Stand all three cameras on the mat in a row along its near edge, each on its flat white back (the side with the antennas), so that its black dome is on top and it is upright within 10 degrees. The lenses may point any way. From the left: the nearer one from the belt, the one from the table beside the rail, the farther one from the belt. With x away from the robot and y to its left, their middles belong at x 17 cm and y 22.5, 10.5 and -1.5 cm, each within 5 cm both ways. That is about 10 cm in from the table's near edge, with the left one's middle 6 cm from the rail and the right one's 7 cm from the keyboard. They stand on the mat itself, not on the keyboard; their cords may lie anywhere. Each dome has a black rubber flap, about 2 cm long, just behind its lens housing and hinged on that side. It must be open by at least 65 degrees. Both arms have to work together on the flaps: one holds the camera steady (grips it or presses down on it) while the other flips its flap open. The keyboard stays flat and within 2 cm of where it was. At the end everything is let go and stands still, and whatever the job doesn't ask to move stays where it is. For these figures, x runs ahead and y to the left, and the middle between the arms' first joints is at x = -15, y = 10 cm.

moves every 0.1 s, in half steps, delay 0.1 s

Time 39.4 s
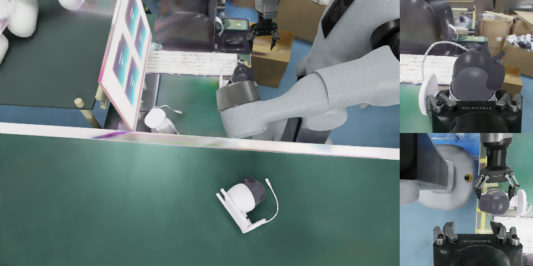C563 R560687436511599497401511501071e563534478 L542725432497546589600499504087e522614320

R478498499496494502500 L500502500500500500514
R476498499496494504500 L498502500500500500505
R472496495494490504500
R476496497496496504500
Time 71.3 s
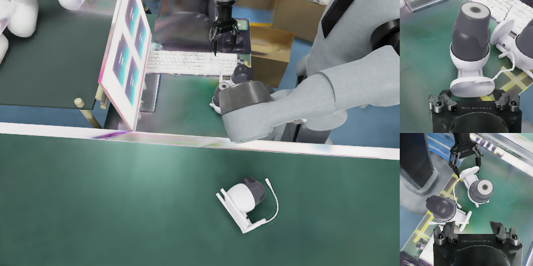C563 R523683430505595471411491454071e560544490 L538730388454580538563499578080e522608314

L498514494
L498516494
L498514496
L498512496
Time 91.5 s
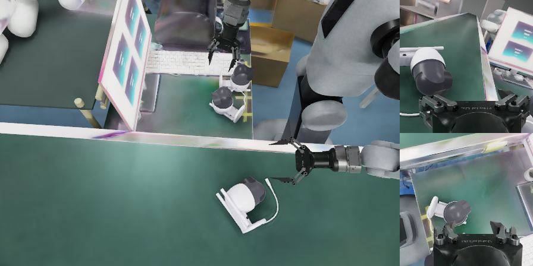C563 R517681408482596481407489535071e555539474 L552690320407535510498468595102e663592272

R504498502498508500500 L500492464500484502500
L499496478500490502500
R500498500498504500500 L499496478500490500500e546506556
R500500502498506502500 L501496472500486500500e555508572
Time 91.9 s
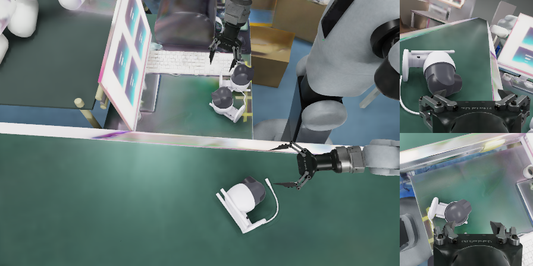C563 R518681408481596480409490539071e555540475 L553689315406535502490468594102e673592281

R502500502498506502500 L497492466500484502500
R506500502498506500500 L497492474502488500500
R504498502498506500500 L499494474502490500500e530506549
L501494478500490500500e537510562
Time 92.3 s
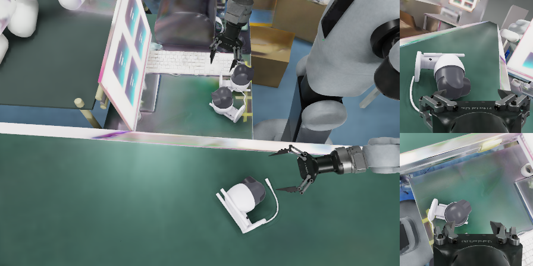C563 R519681408480596480410490543071e555540476 L553688310407535494481467593102e680593290

R502500502500504500500 L499496478500490500500
L497494484500492500500
R502500502498504500500 L499496482500492500500e515508531
L499496484500492500500e517508533
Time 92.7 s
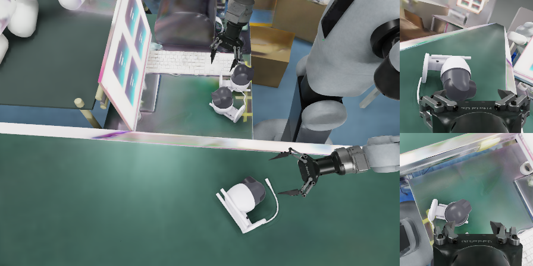C563 R519681408479596480411490545071e556540476 L553688307407536488476467591102e684594298

R502498502500504500500 L499496484500494500500
R502498500500504500500 L499496486500494500500
L501498486500494500500
R502500500498504500500 L501498488500494500500
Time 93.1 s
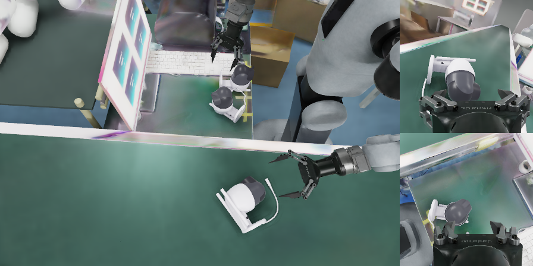C563 R519681409479596480412490547071e556540477 L553687304408536485472467590102e686595302

L499498488500494500500
L499496488
L501496488502494500500
R502500502500504500500 L501498488500494500500
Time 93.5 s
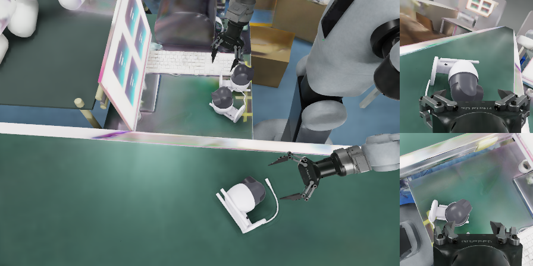C563 R520680409479596480413490548071e556540477 L553687302408536482469466589102e686595302

L501498488500494500500
R502500500498504500500 L501498488500494500500
L501498488
L498498490502496500500
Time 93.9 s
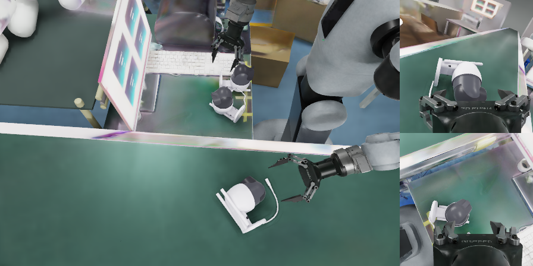C563 R520680409478595480414491549071e556540477 L553686300409536479466466588102e687595303

L498498494
L500498498
hold
hold
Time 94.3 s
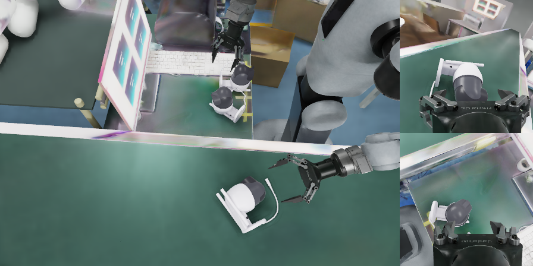C563 R520680409478595480414491550071e556540478 L553686299409536478465465587102e687595303

hold
L490508494
L480514491
L476516491
L476516489498498500500
L476518489
